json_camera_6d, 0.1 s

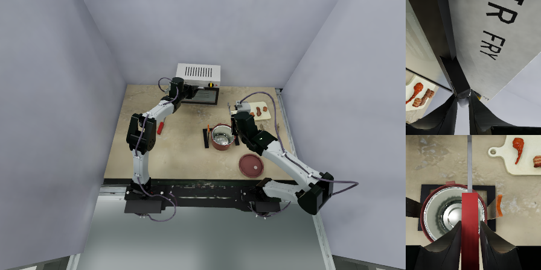R 160 -52 875, -12 -50 86, 99 -10 8, 18. L -37 -277 1020, 38 -54 75, 4 -80 -60, 14. Camera 979, 2 -47 -88
{"right": {"position": [0.160, -0.052, 0.875], "rotation": [-0.048, -0.860, -0.509, 0.992, -0.102, 0.079], "gripper": 0.018}, "left": {"position": [-0.037, -0.277, 1.020], "rotation": [-0.922, -0.263, 0.284, 0.042, -0.797, -0.603], "gripper": 0.014}}

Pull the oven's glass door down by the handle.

{"right": {"position": [0.160, -0.052, 0.875], "rotation": [-0.048, -0.860, -0.508, 0.991, -0.103, 0.080], "gripper": 0.000}, "left": {"position": [-0.039, -0.261, 1.017], "rotation": [-0.923, -0.258, 0.287, 0.043, -0.808, -0.588], "gripper": 0.000}}
